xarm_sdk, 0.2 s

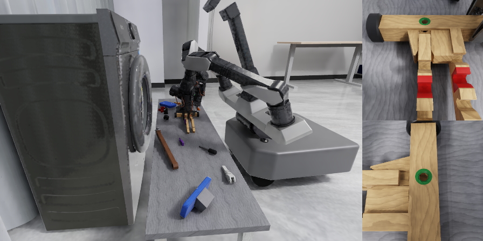R 213 -182 321, 27 9 -96, -6 -99 -11, 21. L 281 -74 332, -3 -41 -91, -100 6 0, 11. Camera 451 1023 770, -12 -92 -37, -99 13 -1
right.set_servo_cartesian([213.3, -181.8, 321.4, -173.3, -15.4, -5.2])
right.set_gripper_position(203)
left.set_servo_cartesian([281.2, -74.2, 331.7, 179.7, -24.0, -93.1])
left.set_gripper_position(106)

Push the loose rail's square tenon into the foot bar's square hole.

right.set_servo_cartesian([213.2, -181.8, 321.4, -173.4, -15.4, -5.1])
right.set_gripper_position(0)
left.set_servo_cartesian([280.5, -82.8, 330.7, 179.7, -24.3, -93.2])
left.set_gripper_position(0)
